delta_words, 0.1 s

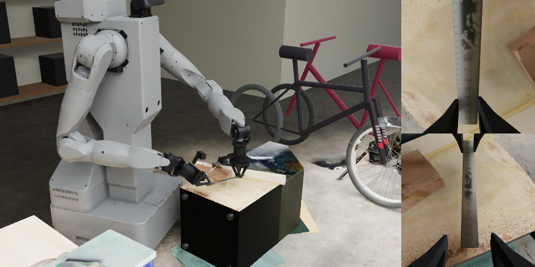R 21 827 1673, 72 57 39, 48 0 -88, 44. L 175 841 1759, 0 100 0, -49 0 87, 20. Camera 908, 0 34 94, 100 0 0

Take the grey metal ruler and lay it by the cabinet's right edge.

R right 5 down 3 away 3 tipaway 0 close 5 L close 7
